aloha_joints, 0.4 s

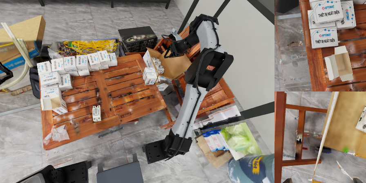R joints -26 143 140 -85 -26 -37, 470 -379 95, 22 37 -90, 23 -92 -32, 45. L joints 14 77 99 -84 7 12, 276 277 306, 48 -1 -88, 0 -100 1, 98. Camera 47 -5 583, 40 -24 -88, -24 -96 15
[0.241, 1.344, 1.722, -1.459, 0.118, 0.208, 1.00, -0.455, 2.496, 2.448, -1.484, -0.448, -0.644, 0.46]

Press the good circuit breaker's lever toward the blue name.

[0.241, 1.344, 1.722, -1.459, 0.118, 0.208, 1.00, -0.383, 2.283, 2.225, -1.474, -0.464, -0.799, 0.88]
